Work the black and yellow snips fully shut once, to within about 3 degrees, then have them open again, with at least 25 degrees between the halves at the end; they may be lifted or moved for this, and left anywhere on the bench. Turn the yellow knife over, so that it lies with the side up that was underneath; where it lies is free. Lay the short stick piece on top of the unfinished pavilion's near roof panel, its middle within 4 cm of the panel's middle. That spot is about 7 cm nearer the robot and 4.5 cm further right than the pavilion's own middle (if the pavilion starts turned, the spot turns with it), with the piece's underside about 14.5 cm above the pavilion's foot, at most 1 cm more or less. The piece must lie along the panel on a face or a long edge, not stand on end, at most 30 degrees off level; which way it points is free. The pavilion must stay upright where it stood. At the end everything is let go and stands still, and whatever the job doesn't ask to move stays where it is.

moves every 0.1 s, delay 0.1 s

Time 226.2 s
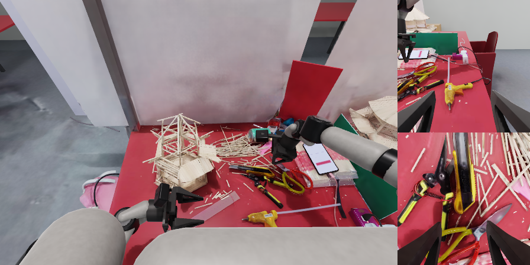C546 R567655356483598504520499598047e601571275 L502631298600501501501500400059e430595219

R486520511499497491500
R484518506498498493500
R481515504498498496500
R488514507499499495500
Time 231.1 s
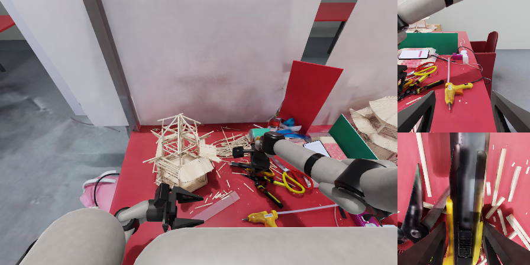C546 R559680362499600500515500599038e575581288 L502631298600501501501500400059e430595219

R499498500500500500463
hold
hold
hold
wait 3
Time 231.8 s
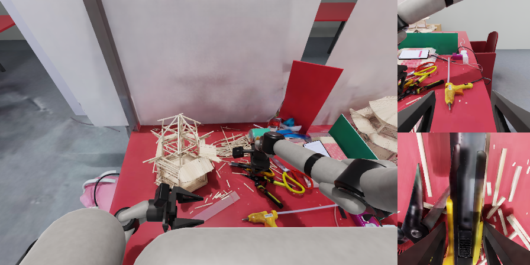C546 R559680362499600500515500599038e575581288 L502631298600501501501500400059e430595219

hold
R500492500 L502501501
R500485500 L504503503
R502480501 L505505503
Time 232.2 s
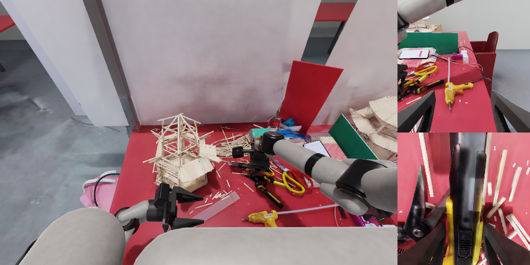C546 R558679362500600500515500599038e576581288 L502632299600501501501500400059e430596219

R505479502 L505504504
R503472500501502506490 L505504503
R501465499502504512490 L505503502
R507473499502504508490 L503502501
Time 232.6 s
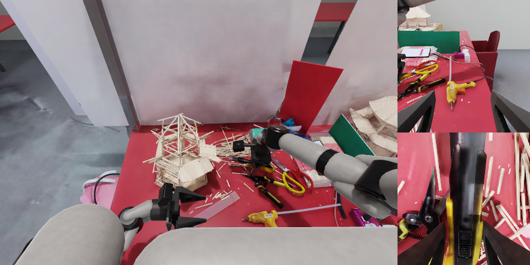C546 R556669362493600501516500599038e584579285 L503634300600501502502499400059e432597221

R503481489501502511490 L504502502
R490484477501500518490 L505504502
R488485473502498519490 L506504502
R491489472502498518490 L505504502
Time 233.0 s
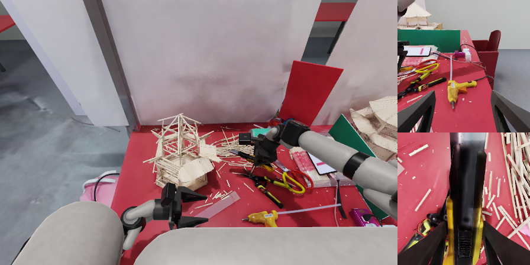C546 R553659356469595504517501598038e596578276 L505637302600501502502499400059e434599222

R488490472502498519490 L505503503
R487490472502498519490 L506504503
R486489473502498519490 L506504503
R486489473502498519490 L506504502
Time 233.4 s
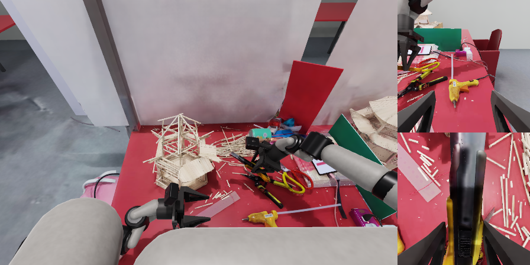C546 R547655346447584505514503599038e604578266 L506639303600501502502499400059e436601224

R486489473503498520490 L505504502
R486489473503498520490 L506504502
R486489473502498519490 L506504503
R486488474502498519490 L506504503
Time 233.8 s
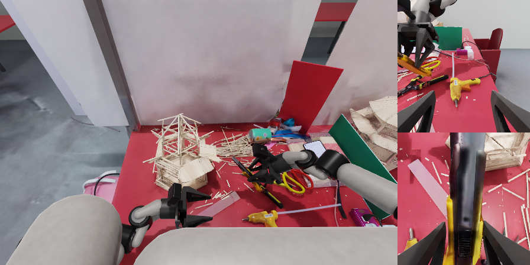C546 R539650334422563504509504600038e608580255 L508642304600501502502499400059e439602226

R485486475503498520490 L506504503
R485487474503498520490 L506504502
R485488473502497520490 L506503502
R486487472502497520490 L506504502
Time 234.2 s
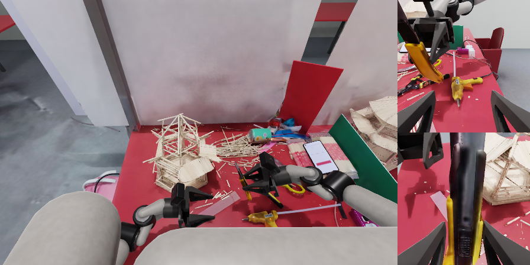C546 R533645325409541503505502600038e608583249 L510644306600501502502499400059e441604227

R487488476502499518490 L506503502
R487489479502499516490 L505502502
R490490483502499513490 L504502501
R495494492501499507490 L503500500
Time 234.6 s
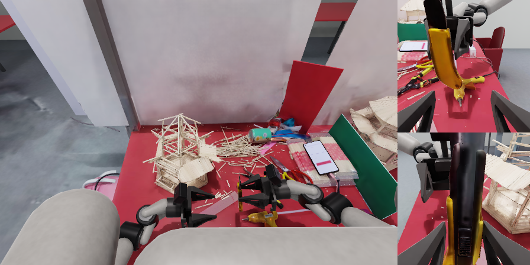C546 R527641314401516501501501600038e606588243 L511646307600501502502499400059e443605229

R496494494501499506490 L503500500
R496492494502500507490 L503500500
R495492493502500507490 L503500499501501499500
R496495492501500506490 L503500499
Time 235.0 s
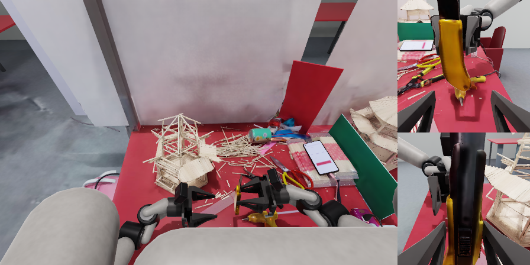C546 R525639311400510500500500600038e604590241 L512647308600500502502500400059e443605230

R496495494501499505490 L503500499
R496495494501499505490 L503499500
R496494494501500505490 L503499499
R496495493501500505490 L503500499
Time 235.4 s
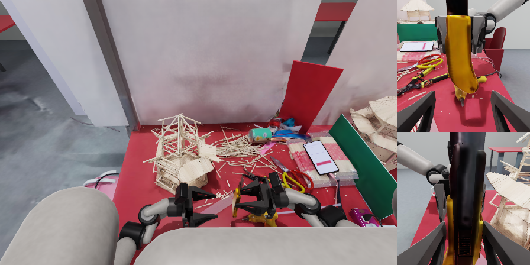C546 R524638309400503499499500600038e603591240 L512647308600500502502500400059e444606230

R497496495501500504490 L502499499
R499497498 L502499498e497497503
R500497499 L502498498
R500497499
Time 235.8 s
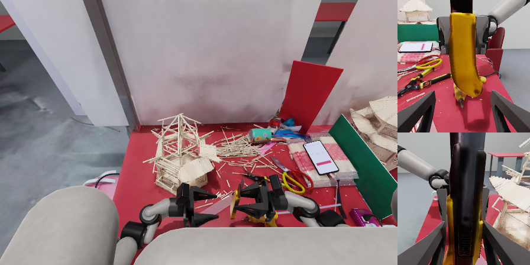C546 R523638308400501499499500600038e602592239 L513647307600499501501500400059e444606231

R500497499
R500497499
hold
hold
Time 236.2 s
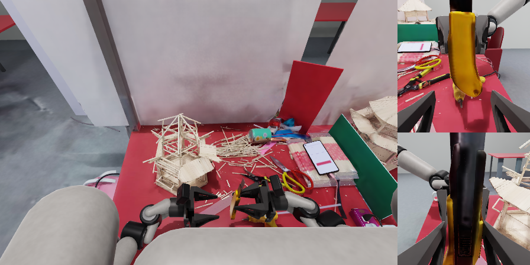C546 R523637308400500499499499600038e602592239 L513647307600500501501500400059e444606231

hold
hold
L511498499
L519496498
L520495498
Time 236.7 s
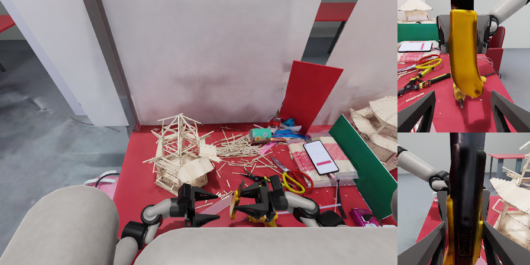C546 R523637307400500499499499600038e602592239 L516647307600500501501501400059e444606231

L516495500
L513499499
L512498499
L510498499
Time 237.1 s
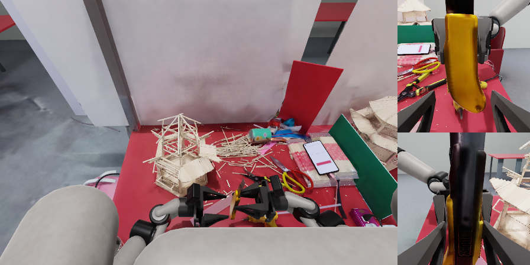C546 R523637307400500499499499600038e602592239 L521647307600500501501501400059e446607231

L509498499
L509498499
L509498500
L509498500
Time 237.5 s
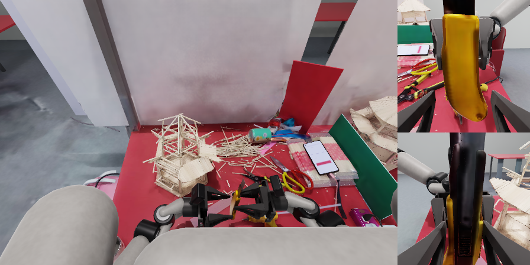C546 R523637307400500499499499600038e602592239 L524646307600500501501501400059e447607231

L507498500
L504499499
L502499500
L502499500
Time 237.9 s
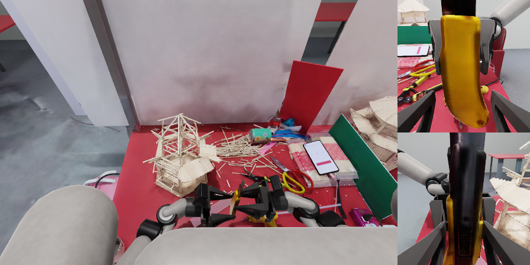C546 R523637307400500499499499600038e602592239 L525646307600500501501501400059e448608232

L502499499
L502499499
hold
L501498499
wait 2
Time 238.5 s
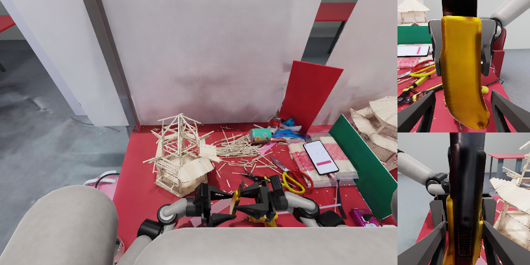C546 R523637307400500499499499600038e602592239 L526646307600500501501501400059e449608231

hold
L500500500500500500460
L500499500500500500460
L499499501500500500460
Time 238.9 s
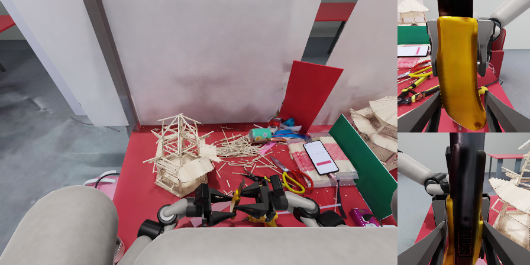C546 R523637308400500499499499600038e602592239 L526646307600500501501501400044e449608231

L499499501500500500460
L499498501500500500460
L499498501500500500460
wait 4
R499499500500500500540
R499499500500500500540
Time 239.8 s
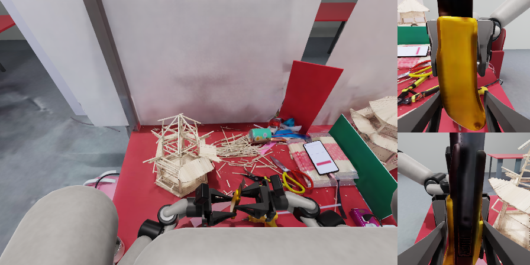C546 R523637308400500499499499600040e602592239 L526646307600500501501500400044e449608231

R500499500500500500540
R501499502500500499527
R501498502500500499512
R502499502500500500505
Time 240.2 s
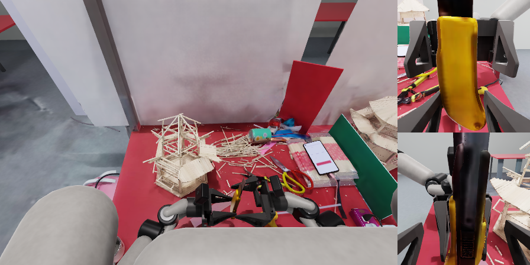C546 R523637307400499499499499600089e602592239 L526646307600500501501500400044e449608231

hold
hold
hold
hold
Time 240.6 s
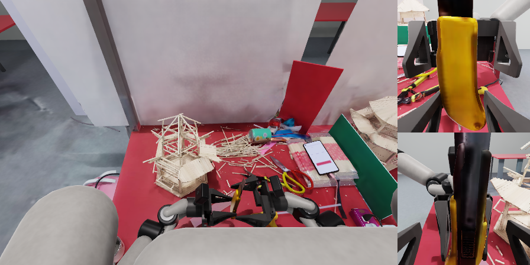C546 R523637307400499499499499600090e602592239 L526646307600500501501500400044e448607231

hold
R515500501500501495500 L488500499500500505490
R530501502499501491500 L476502498500500511490
R536501503499501490500 L471503500501499512490
R528506506496503487500 L479509495500500515490
R522510511495505484500 L487512492499500518490
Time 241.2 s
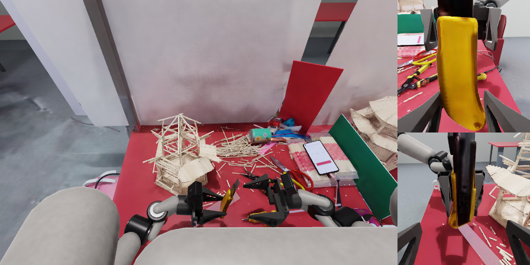C546 R534639309401511500501501600090e608586239 L518647307599513501500501400044e441604230

R519511514495506482500 L490511492500500519490
R517510515495506482500 L489511493500499519490
R516509514495505482500 L490511493500499519490
R516510514495506482500 L491511493500500519490
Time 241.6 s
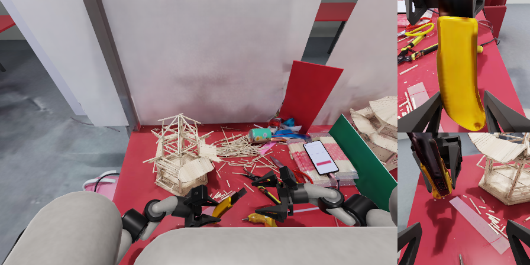C546 R541644314406534507510508599090e614577242 L514652304592539501500500400044e434599227

R515510514495506482500 L492510493500500519490
R514510512495505482500 L493509492500500519490
R513509512495505483500 L494509492500500518490
R513508513495506483500 L493509493500500518490
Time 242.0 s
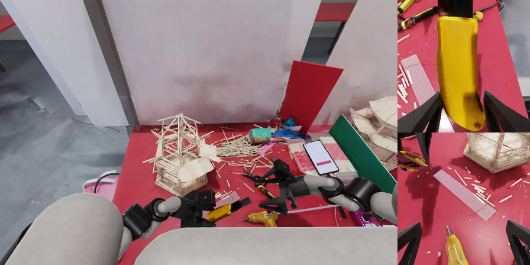C546 R547649320419558511521512597090e616571245 L510657302577563500500500400044e429596227

R513508513495506482500 L492508495501500519490e490489513
R513508514495506483500 L492506498502500519490e491490517
R511507515496506484500 L490506500502500519490
R510507515496506483500 L490506500502500519490
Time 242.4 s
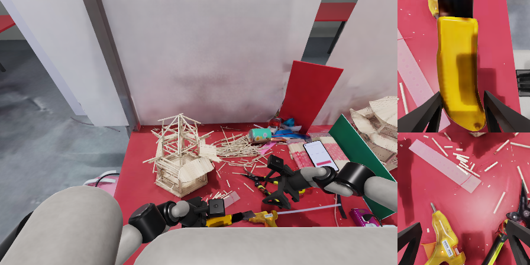C546 R554655325438577511533513593090e616570249 L507662298557582500501499400044e427593231

R509506515496506483500 L492506497501501518490
R509505517496505484500 L494505497500500518490
R510506517496505484500 L492506499500500518490e506498526
R512508516495506484500 L492507498500500518490e507497529
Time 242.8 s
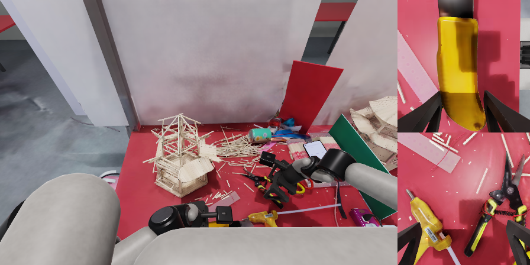C546 R559659330460591510544510589090e612574256 L504666295532595500500500400044e429593237

R511508515495506484500 L489507501502500519490
R511507516495506484500 L491506502502500519490
R511507517495505484500 L495512500500500514490
R510506517496505485500 L498514503501500508490
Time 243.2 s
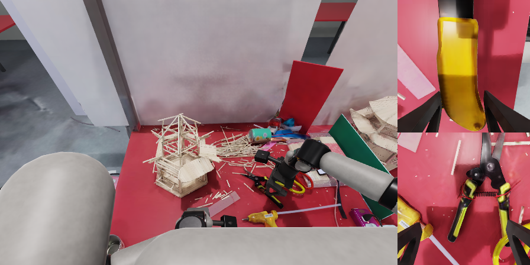C546 R566664336484599504554505584090e605577265 L500671293506600499500499400044e432594247

R504502512498503490500 L498510503501499505490
R500503507499501495500 L500508500
R501508502499501497500 L502507500
R503510500498501497500 L501508499
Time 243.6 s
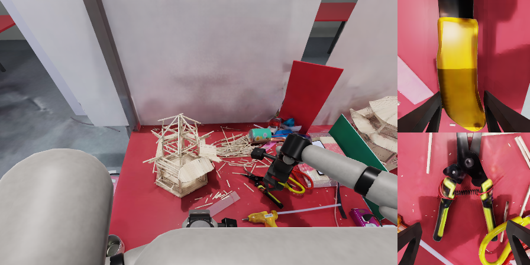C546 R568666340497600502558500581090e599578272 L499676294500600500501500400044e436596249

R500506499 L501506501
R499504500 L502504500
R499505500 L502503500
R500507500 L502503500
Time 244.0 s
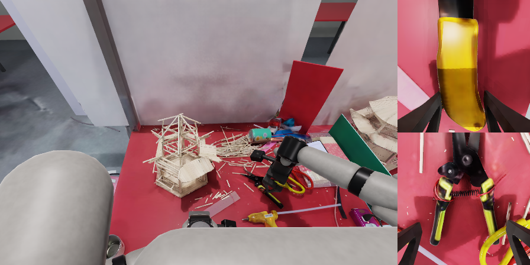C546 R569670340499600500559501581090e597580273 L499678294499600500501500400044e437597248

R498507500 L501503500
R498505500 L501502500
R499502500
hold
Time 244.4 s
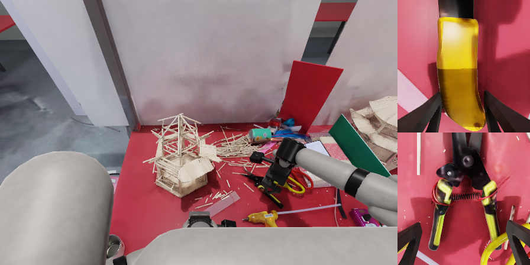C546 R569672340499600500559501581090e596580274 L499679294500600500501500400043e437597248

hold
hold
hold
hold
hold
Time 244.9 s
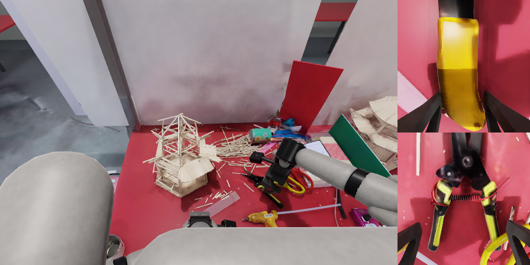C546 R569672340499600500559501581090e595581274 L499680294500600500501500400043e438597248

hold
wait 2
R502505499 L500499500500500500515
R504512497500501500500 L500499500500500500515
R504514496 L500499500500500500514
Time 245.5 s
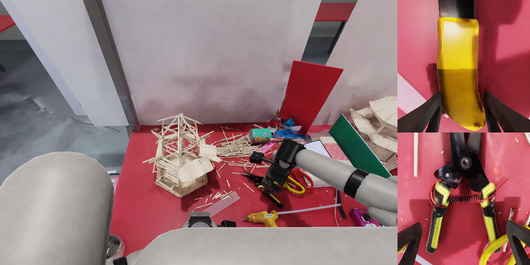C546 R570673341499600501559500581090e595581273 L499680294500600500501500400049e438597248

R501512497 L501498501
R499509500 L501486501
R499509501 L500475500
R499506500 L497466501500501497500
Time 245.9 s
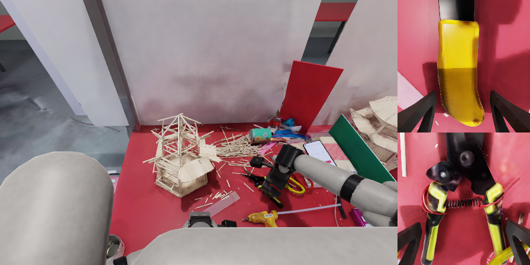C546 R570679340499600500559500581090e593583273 L500678293501600500501500400057e436597248

L490466502500500496500
R500498501 L480473499499500492500
R501498501 L476481499499500489500
R501498501 L475487496500500491500
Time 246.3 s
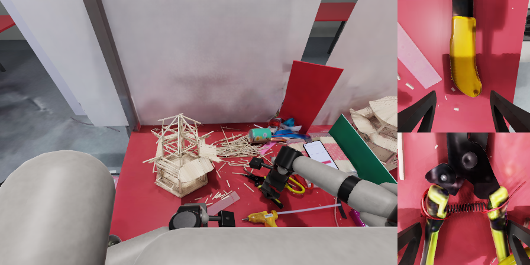C546 R570680339499600500559501580090e593584273 L496665296511599502501502400057e428590246

R501498501 L487495488498501495500e481480493
L492494492498501495500e484480499
L490491500500501494500
L486490504501500496500
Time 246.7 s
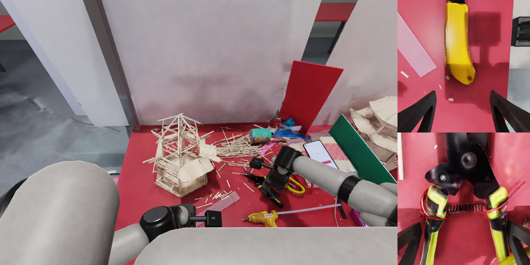C546 R570680340499600500559501580090e593584273 L491662294522598500500500400057e420583242

L491494495499500496500
L495495494499501496500e489479505
L493494498500501497500e489477509
L491493501501501498500
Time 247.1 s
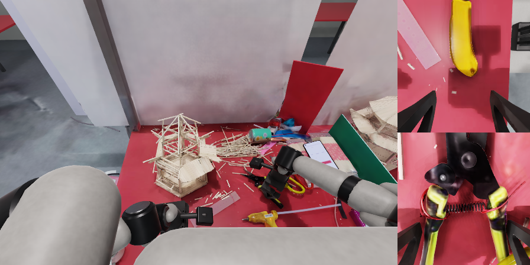C546 R570680340499600500559501580090e593584273 L488660293528596500501500400057e415576241

L490494502501500498500
L495495501
L499497498e497487508
L501497498e498490508
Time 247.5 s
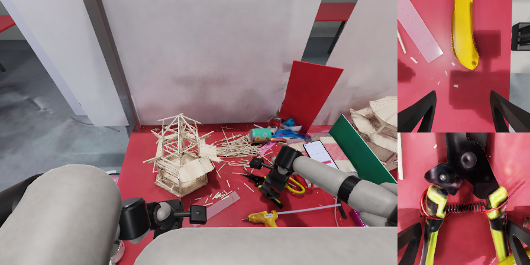C546 R570680340499600500559501580090e593584273 L485659294531595501501501400057e412571243

L497497502
L497497504
L498498502
hold
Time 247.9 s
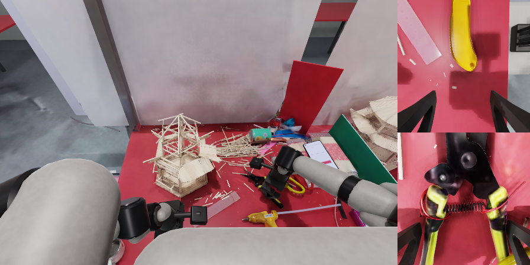C546 R570680340499600500559501580090e593584273 L485659293531595500500500400057e412569244

hold
L500498500
hold
hold
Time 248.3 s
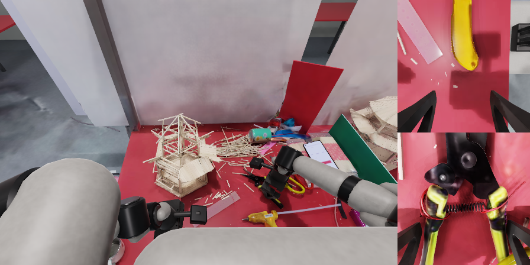C546 R570680340499600500559500580090e593584273 L485658294531595501500501400057e412569245

hold
R500499500500500500495
R500498500500500500495
R500498501500500500493
R500498500500500500493
R501499501500499500493
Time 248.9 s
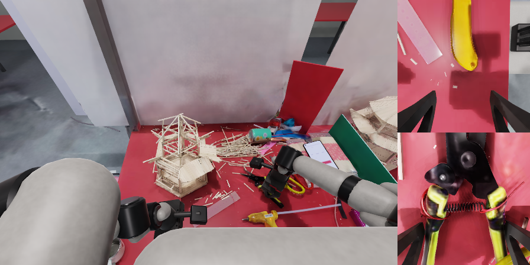C546 R570680340499600500559500580080e593584273 L485659294531595501500501400057e412569245

R501499502500498500493
R502499502500497500493
R503499502500496499493
R503499502500496499493
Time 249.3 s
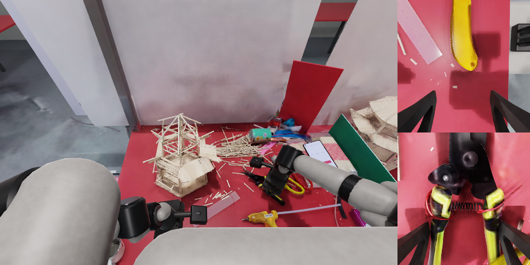C546 R570680341499600501558500582071e593584274 L485659294531595501500501400057e412569245

R504499502500497499493
R504499502500497500493
R505499502500497500493
R505499501499497499493
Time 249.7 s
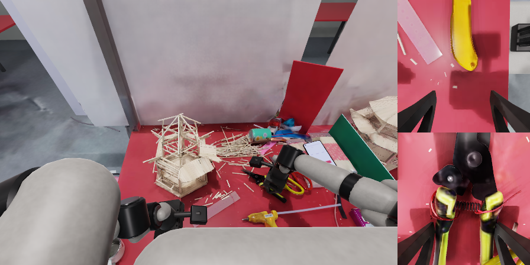C546 R571680342498600501554500584061e593583274 L485659294531595501500501400057e412569245

R505499501499496499493
R505500502500496499493
R504500502500497499493
R503500500500498499493
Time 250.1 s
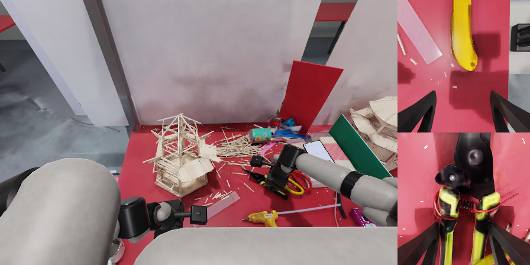C546 R572680343498600501550500586051e593582275 L485659294531595501500501400057e412569245

R503500499499499499493
R503500499500499499495
R503499499500499499495
R502499499500499499506
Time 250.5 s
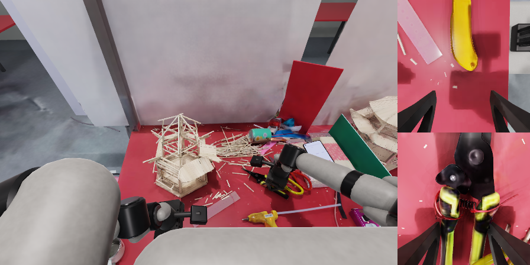C546 R572680343498600500550501587050e593582275 L485659294531595501500501400057e412569245

R503499500
R502500499
R502500499
R502499499
R502499499
R502499499
R502499499
R502499499
R502499499500500499514
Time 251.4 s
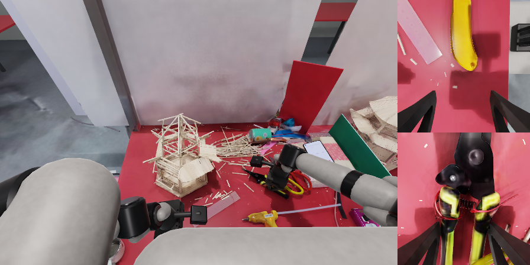C546 R572680343498600500549500587050e593581275 L485659294531595501500501400057e412569245

R502499499500500499507
hold
R498499500
R497499501
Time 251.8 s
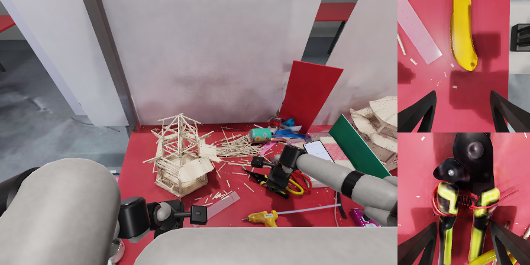C546 R573680343500600500549500587057e593581275 L485659294531595501500501400057e412569245

R497498501
R498499500
R498492501
R498485501
R501482499500505501500
R507482499500510500500
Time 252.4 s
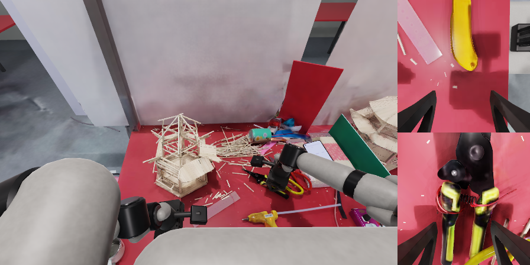C546 R572677343499600500550500587057e594580275 L485659294531595501500501400057e412569245

R507489499500507500500
R503496499
R501500498
hold
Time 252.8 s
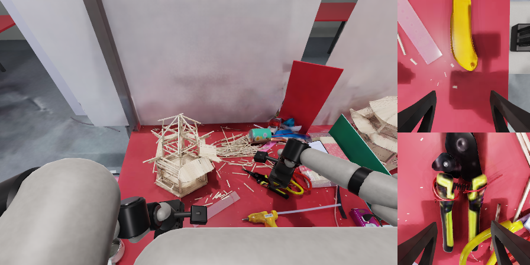C546 R574674343500600501556500583057e596579274 L485659294531595501500501400057e412569245

hold
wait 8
R499500499500500500460
R499502499500500500460
R498504499500500500460
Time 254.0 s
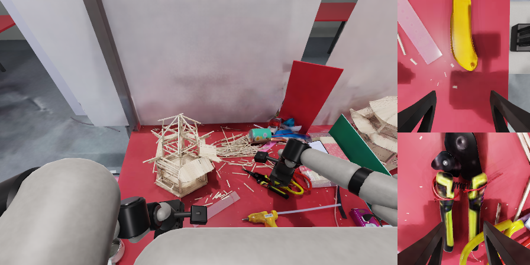C546 R574674343499600501556500583030e596579274 L485659294531595501500501400057e412569245

R497503500500500500481
R496504501
R495504502
R496506502
